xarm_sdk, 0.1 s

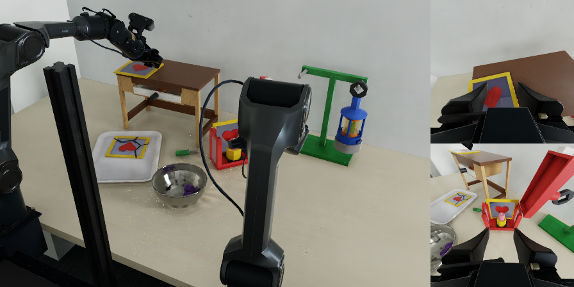R 407 -130 135, 58 62 -53, 73 -69 -1, 49. L 539 259 232, 75 3 -67, -10 -98 -14, 60. Camera -442 -448 706, 75 37 -54, 44 -90 0
right.set_servo_cartesian([407.0, -129.8, 135.4, -179.4, -57.8, 46.2])
right.set_gripper_position(419)
left.set_servo_cartesian([539.5, 259.0, 231.6, -167.8, -47.1, -14.6])
left.set_gripper_position(511)

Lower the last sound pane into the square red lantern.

right.set_gripper_position(425)
left.set_servo_cartesian([536.6, 254.8, 235.7, -165.7, -48.5, -17.2])
